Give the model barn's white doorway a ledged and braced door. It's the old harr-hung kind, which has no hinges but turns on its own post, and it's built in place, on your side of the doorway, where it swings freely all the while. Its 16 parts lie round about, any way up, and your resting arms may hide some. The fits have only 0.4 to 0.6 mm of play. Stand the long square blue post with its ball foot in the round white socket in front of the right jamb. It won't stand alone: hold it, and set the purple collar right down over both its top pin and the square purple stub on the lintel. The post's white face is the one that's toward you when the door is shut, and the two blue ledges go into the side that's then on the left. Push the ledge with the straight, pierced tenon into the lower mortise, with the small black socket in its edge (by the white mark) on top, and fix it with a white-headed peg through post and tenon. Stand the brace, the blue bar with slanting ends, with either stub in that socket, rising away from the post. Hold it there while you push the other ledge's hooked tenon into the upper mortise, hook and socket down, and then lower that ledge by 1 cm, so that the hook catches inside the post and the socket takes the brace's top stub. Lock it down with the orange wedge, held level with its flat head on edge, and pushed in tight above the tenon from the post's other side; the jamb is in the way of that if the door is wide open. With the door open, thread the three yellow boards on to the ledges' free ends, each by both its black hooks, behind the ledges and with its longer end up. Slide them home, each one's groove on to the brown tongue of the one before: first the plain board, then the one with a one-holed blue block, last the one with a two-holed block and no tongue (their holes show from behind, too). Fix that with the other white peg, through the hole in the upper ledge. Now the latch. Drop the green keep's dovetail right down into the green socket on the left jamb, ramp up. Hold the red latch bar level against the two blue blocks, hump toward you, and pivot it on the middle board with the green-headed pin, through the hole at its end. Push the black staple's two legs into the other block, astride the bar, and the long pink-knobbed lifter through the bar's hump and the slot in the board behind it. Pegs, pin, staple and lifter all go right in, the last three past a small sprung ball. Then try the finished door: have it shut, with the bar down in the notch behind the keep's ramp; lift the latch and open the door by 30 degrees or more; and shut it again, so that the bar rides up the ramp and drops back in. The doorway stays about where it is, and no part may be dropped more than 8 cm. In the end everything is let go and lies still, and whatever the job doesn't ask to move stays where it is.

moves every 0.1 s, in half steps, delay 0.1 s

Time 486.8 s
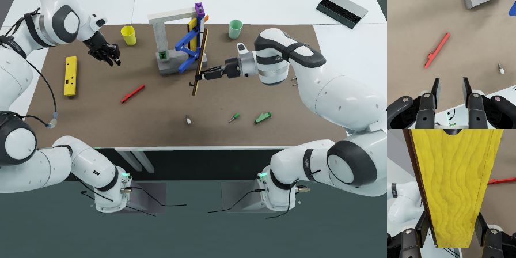C567 R498685387404526493513568572057e599620289 L414695411531595496593469483035e375622296

L548484514491520481508
L555484514492522477510
L564482513494524474510
L576478510496526468520
L580476510497528466511
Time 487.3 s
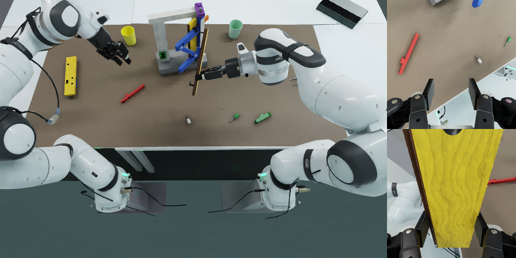C567 R498685387404526493513568572057e599620289 L426691409547587488583452471053e374622299

L583476509498528462518
L583476509501526461509
L583478509503524460516
L583478509505522461508
L584480507508522460509
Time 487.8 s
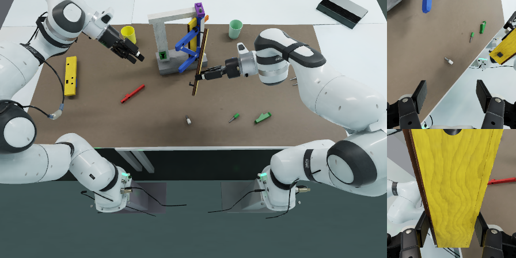C567 R498685387404526493513568572057e599620289 L443685406568571480559432457075e373622303

L585484505509520458500
L585488503511518457500
L584490500511516457500
L584490500513512458500
L585490503516508457500
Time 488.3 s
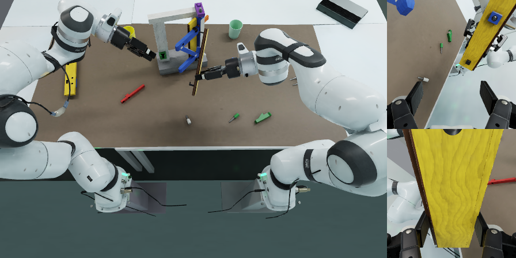C567 R498685387404526493513568572057e599620289 L461678403585546474526421445080e374622307

L585492505519504458500
L585494505519502458500
L557502509513500473500
L552504511514498476500
L548500514514498476500
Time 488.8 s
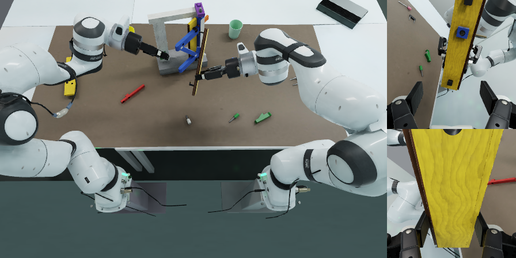C567 R498685387404526493513568572057e599620289 L475674400593525475503423437080e374622309

L551500513514498476500
L538508513511498485500
L534512516509498489500
L531510519509496489500
L531510519509496489500
